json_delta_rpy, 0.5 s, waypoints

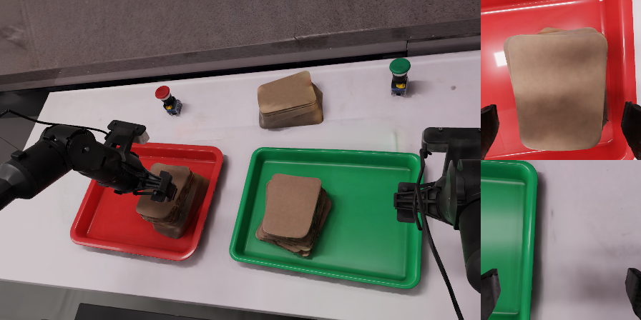R 257 -301 130, 35 -1 -93, -4 -100 0, 99. L 297 219 110, 17 -2 -98, -22 -97 -2, 99. Camera 10 -212 716, 46 34 -82, 14 -94 -31

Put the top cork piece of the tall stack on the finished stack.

{"right": {"position": {"x": -0.2, "y": -0.1, "z": -0.1}, "rotation": {"roll": -0.1, "pitch": 0.0, "yaw": 0.1}}, "left": {"position": {"x": 5.0, "y": -1.6, "z": -27.5}, "rotation": {"roll": -0.5, "pitch": 0.6, "yaw": 2.0}}}
